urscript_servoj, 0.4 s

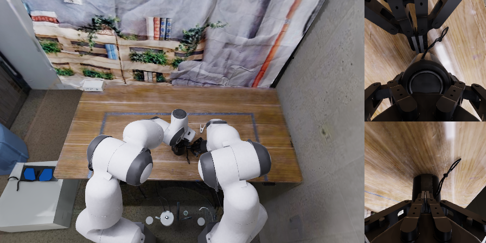R joints 40 16 -33 -144 99 129 -14, 468 -82 77, 26 72 -64, -94 34 0, 2. L joints -21 20 -8 -126 5 146 41, 488 -17 75, 0 0 -100, -88 47 0, 76. Camera -101 -15 1239, 55 -2 -84, -1 -100 1
servoj([0.6978, 0.2811, -0.5767, -2.5108, 1.7352, 2.2531, -0.2383]) # right
rq_move(250) # right
servoj([-0.3596, 0.3539, -0.1361, -2.1979, 0.0855, 2.5448, 0.7135]) # left
rq_move(26) # left

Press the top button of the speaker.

servoj([0.7038, 0.2808, -0.5694, -2.5052, 1.7398, 2.2627, -0.2300]) # right
rq_move(255) # right
rq_move(146) # left
